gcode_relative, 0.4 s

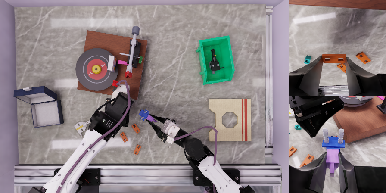R 269 -17 98, 51 85 -12, 86 -51 -2, 20. L 271 114 54, 14 -2 -99, -13 -99 0, 42. Camera 359 1 856, 0 1 -100, 0 -100 -1

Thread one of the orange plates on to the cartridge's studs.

T1 G91 G1 X0.0 Y0.0 Z0.0 A0.0 B0.0 C0.0 S0.0
T2 G91 G1 X4.7 Y-20.6 Z39.8 A-5.3 B1.3 C14.8 S0.0
